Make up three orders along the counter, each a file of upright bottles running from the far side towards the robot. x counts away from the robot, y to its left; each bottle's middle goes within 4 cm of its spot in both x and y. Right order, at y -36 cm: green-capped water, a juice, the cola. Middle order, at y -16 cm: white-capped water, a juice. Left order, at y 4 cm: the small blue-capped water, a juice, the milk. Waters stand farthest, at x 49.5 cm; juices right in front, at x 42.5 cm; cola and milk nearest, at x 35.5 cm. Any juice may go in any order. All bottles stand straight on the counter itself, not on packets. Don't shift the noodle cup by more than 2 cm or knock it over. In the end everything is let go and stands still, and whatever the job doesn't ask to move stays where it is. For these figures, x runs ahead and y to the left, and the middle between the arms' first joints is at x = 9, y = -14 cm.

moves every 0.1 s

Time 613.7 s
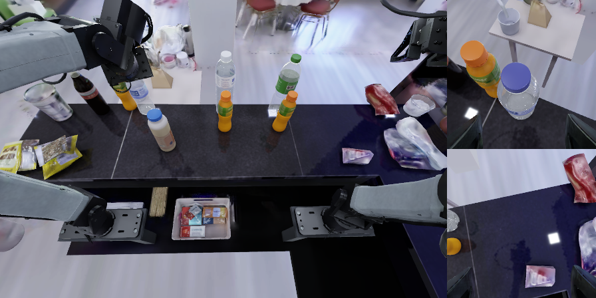C559 R602560343511584554598500481070 L434588366469567567592502540061

L493498503502496499500
L494498503501496499500
L496499502
L499498501
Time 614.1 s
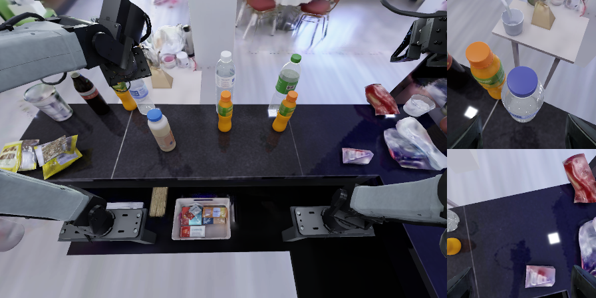C559 R602560343511584554598500481070 L432588367467567567590501543061

L500496501
L500496501
L501496501
L500496501
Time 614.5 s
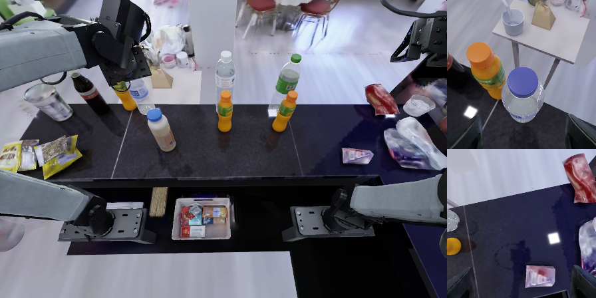C559 R602560343511584554598500481070 L432588367467567567590500544061

L500497501
hold
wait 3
L499502502
L498505505499501499500
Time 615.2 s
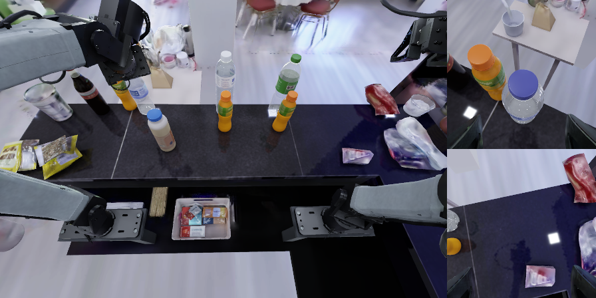C559 R602560343511584554598500481070 L431587367466566567589500545061

L494513513498501499500
L493520519497502498500
L494526522495503498500
L495528522495504499500
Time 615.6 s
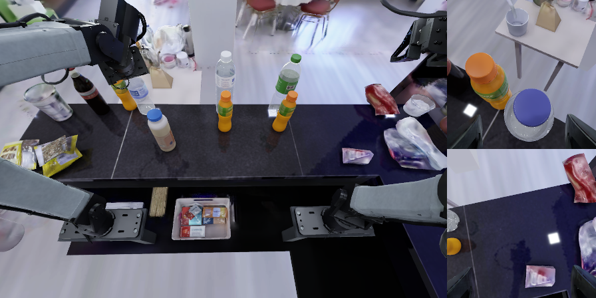C559 R602560343511584554598500481070 L427593373465568565588500548061

L498522517496505499500
L501515512497505499500
L504508507498505499500
L505505504499504499500
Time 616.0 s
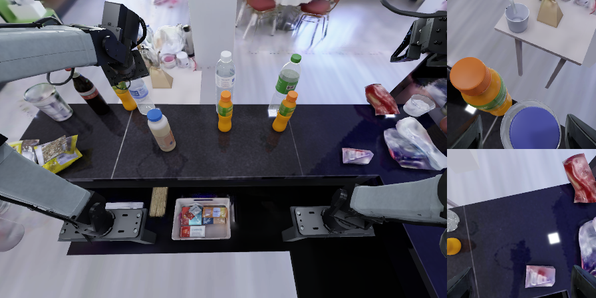C559 R602560343511584554598500481070 L425597376466569563588501547061

L505503503500504499500
L505502503500504499500
L505503502499504499460
L504503501499503499460
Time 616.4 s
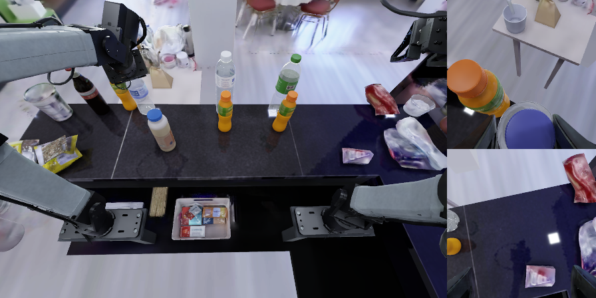C559 R602560343511584554598500481070 L426597377467569564589500546035

L504503501499503499460
L503503500499502499471
L502503500499501499471
L502503500499500499471
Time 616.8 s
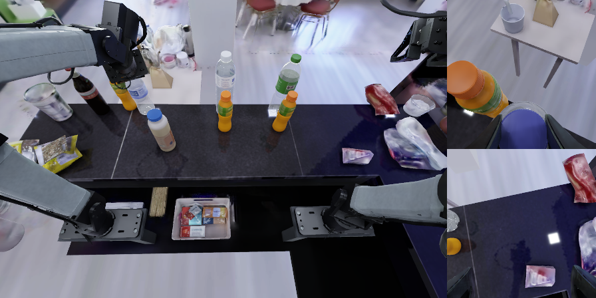C559 R602560343511584554598500481070 L426597377468569564590500544030

L502493502501500499490
L502483505503500499490
L502471506504500499490
L502459507505500498490
L499462504504499500490
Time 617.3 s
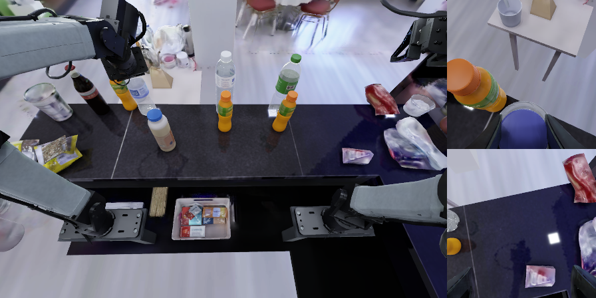C559 R602560343511584554598500481070 L427596377471573562591501542030

L496469501504498501490
L495478500504497502490
L495481500505497502490
L495479503506497501490
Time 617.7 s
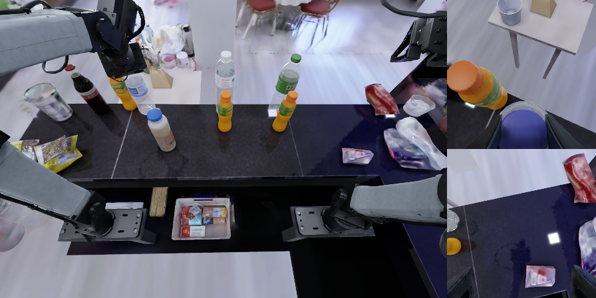C559 R602560343511584554598500481070 L428593376471574561591501542030

L495479503506497501490
L496479504507497501490
L495478504507497502490
L495480503506497502490
L495482502506498502490
L496486501504498501490
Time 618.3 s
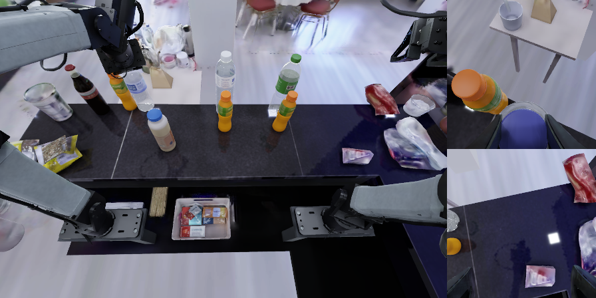C559 R602560343511584554598500481070 L427591377469572562590501543030

L498490499503499500490
L499491499
L499494499
L500497500
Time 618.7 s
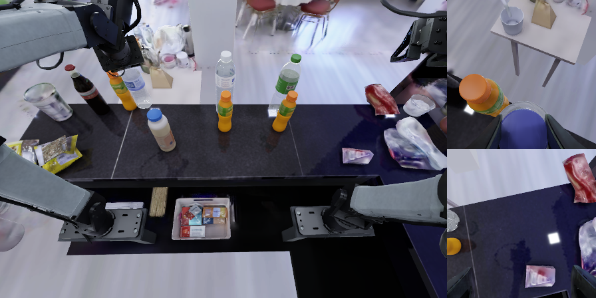C559 R602560343511584554598500481070 L426588377469570564590500544030

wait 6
L500502500
L500502500
L500502500
L501502500
L501502500
L501502500
L504502499499503500490
L507502497499506500490
L519496497499514500490
L531490496499522501490
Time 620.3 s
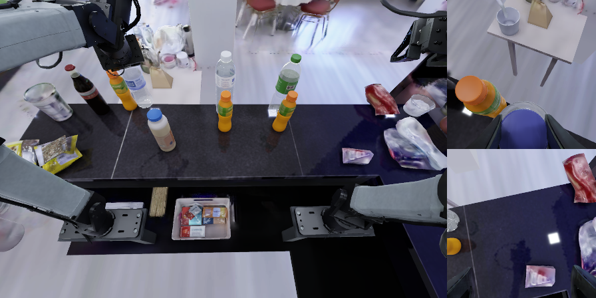C559 R602560343511584554598500481070 L428587378472570565592499540030

L541498491497530501490
L550509488496536501490
L553522486495541501490
L552535482493543502490
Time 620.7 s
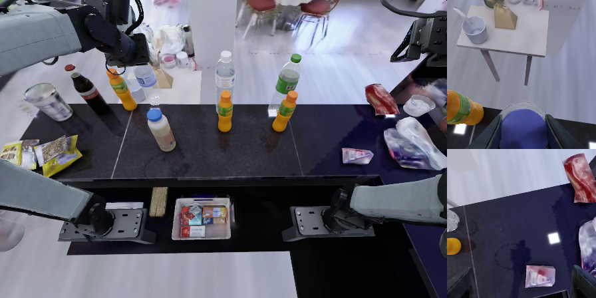C559 R602560343511584554598500481070 L438585378490569572599498516030

L547535483493541502490
L544528484494539502490
L535527486496531501490
L527531487497524500490
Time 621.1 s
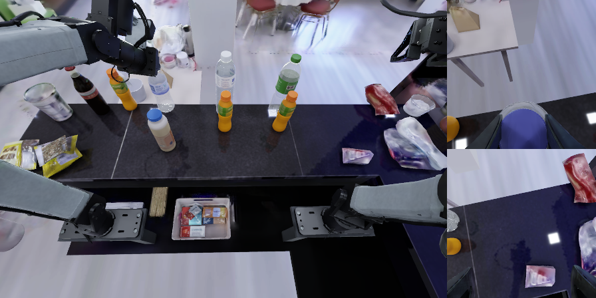C559 R602560343511584554598500481070 L448591377513570570598500482030

L520527490498516500490
L516518494499511499490
L513511496500508499490
L511513494498507499490
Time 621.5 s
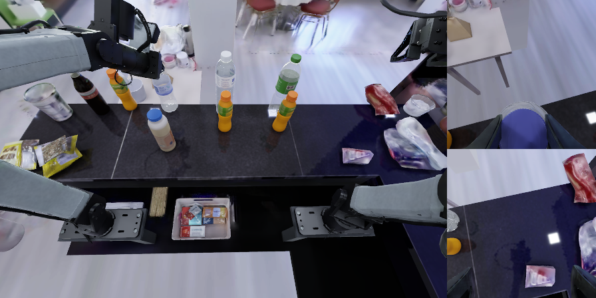C559 R602560343511584554598500481070 L450592378518568571597500476030

L510516491496507500490
L510517491496507500490
L509516491496506500490
L509516491496506500490
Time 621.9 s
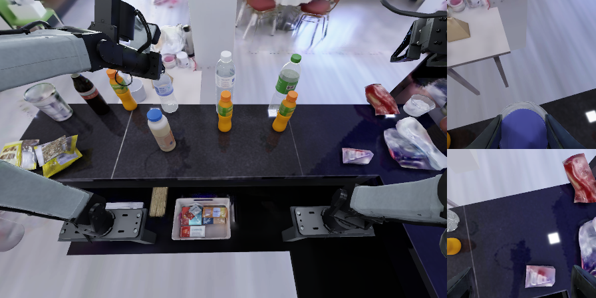C559 R602560343511584554598500481070 L451593377519569570597500474030

L508514492496505500490
L507510495498504500490
L506506497
L503504498
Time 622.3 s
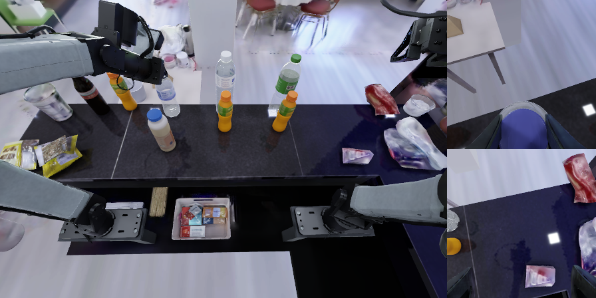C559 R602560343511584554598500481070 L452596375522570568595499470030

L501502499
hold
hold
L500503501
L500505501
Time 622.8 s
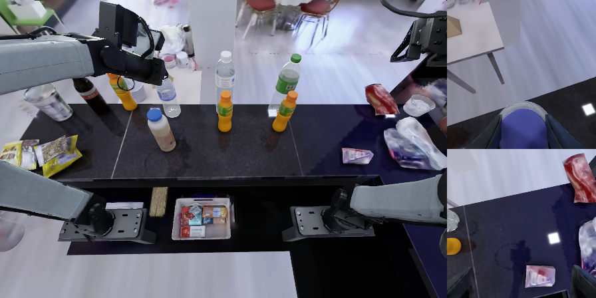C559 R602560343511584554598500481070 L453596375522570568595499470030

L499506500
L499506500
L499505500499499500532
L499504500499499500532
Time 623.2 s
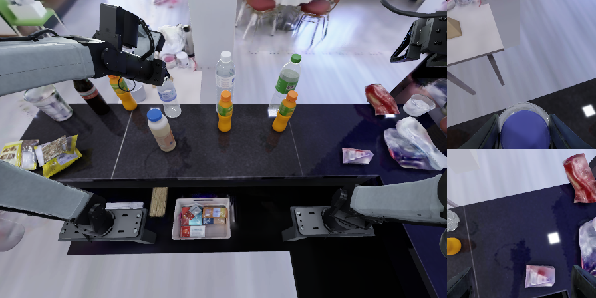C559 R602560343511584554598500481070 L453596376523569569595499470048

L499504500498499501525
L498507497497499501500
L498507498
L498506498
L496500492
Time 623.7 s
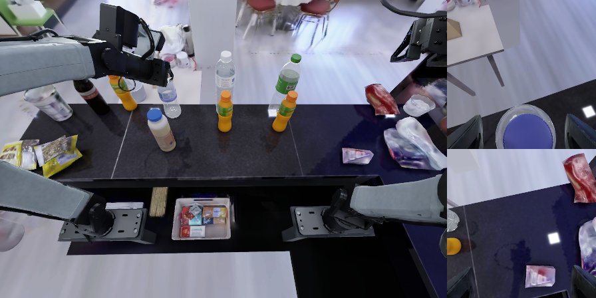C559 R602560343511584554598500481070 L453597375522569568595499470061

L495494487
L489481481
L484469475502498499500
L466471482503492499500
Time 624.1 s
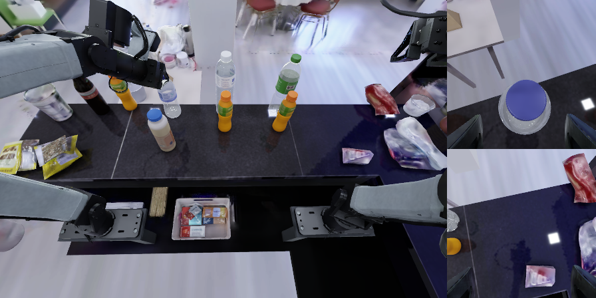C559 R602560343511584554598500481070 L450592369522571567595499470061

L450478491503487499500
L430492503501480500500
L421501508500477500500
L424507509500478500500
